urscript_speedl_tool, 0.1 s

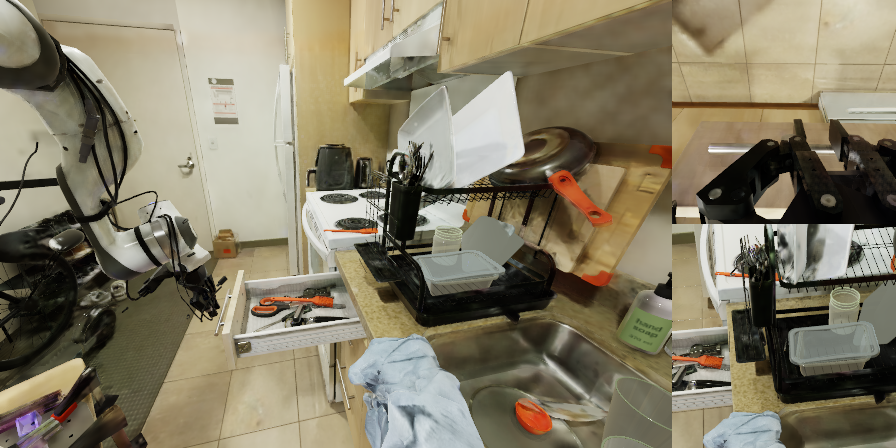R -363 512 618, 27 96 3, -21 3 98, 27. Camera 432, 0 35 93, 100 -1 0

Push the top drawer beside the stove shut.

speedl(in_tool([0.000, 0.002, -0.007, 0.00, 0.00, 0.00]), a=5)
rq_move(175)
